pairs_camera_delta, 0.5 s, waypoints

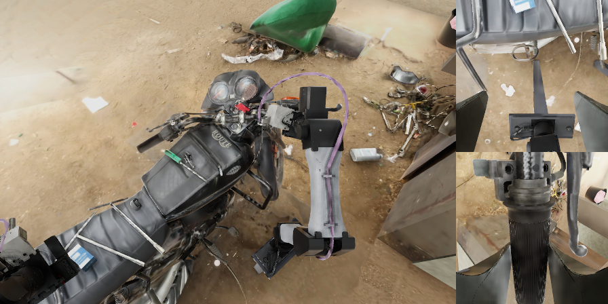R 255 -82 766, 13 -20 97, 23 -95 -22, 35. L -409 299 586, -29 12 95, 78 -54 31, 87. Camera 960, 0 -51 -86

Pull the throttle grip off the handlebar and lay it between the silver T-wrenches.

R: position x=+23 y=+9 z=-14 rotation rx=-0.4 ry=+1.4 rz=+0.2 grip=-7 | L: position x=+0 y=+0 z=+0
